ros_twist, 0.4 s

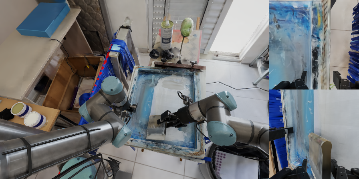R 299 24 67, -21 69 -69, 2 -70 -71, 50. L 341 236 29, 7 1 -100, -8 100 0, 57. Camera 58 16 775, 49 24 -84, 25 -96 -13

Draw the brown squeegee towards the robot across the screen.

right_twist: {linear: {x: 0.000, y: -0.015, z: -0.033}, angular: {x: -0.29, y: -0.02, z: 0.00}}
right_gripper: {position: 0.054}
left_twist: {linear: {x: 0.000, y: 0.000, z: 0.000}, angular: {x: 0.00, y: 0.00, z: 0.00}}
left_gripper: {position: 0.056}
